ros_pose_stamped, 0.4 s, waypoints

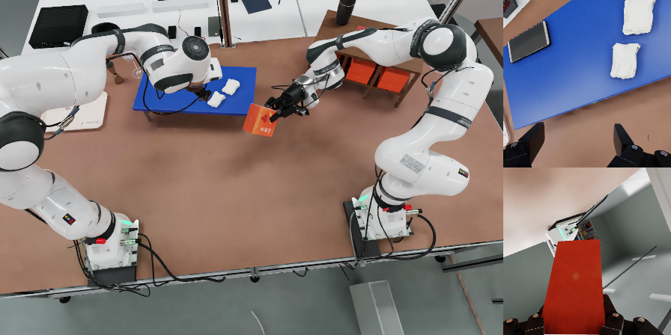R 329 -118 221, -61 79 -2, -73 -55 40, 52. L 421 159 291, 37 21 -90, -47 -80 -38, 77. Camera -320 -10 1136, 43 -3 -90, -10 -99 -2
right_pose: {position: {x: 0.3289, y: -0.1183, z: 0.2210}, orientation: {x: -0.563, y: 0.440, z: 0.678, w: 0.176}}
right_gripper: {position: 0.0523}
left_pose: {position: {x: 0.4208, y: 0.1594, z: 0.2909}, orientation: {x: -0.936, y: 0.276, z: -0.153, w: 0.157}}
left_gripper: {position: 0.0774}

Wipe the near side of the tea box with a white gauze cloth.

right_pose: {position: {x: 0.3407, y: -0.1130, z: 0.1810}, orientation: {x: -0.359, y: 0.539, z: 0.736, w: 0.196}}
right_gripper: {position: 0.0126}
left_pose: {position: {x: 0.4990, y: 0.0823, z: 0.2036}, orientation: {x: -0.951, y: 0.308, z: -0.004, w: 0.011}}
left_gripper: {position: 0.0778}
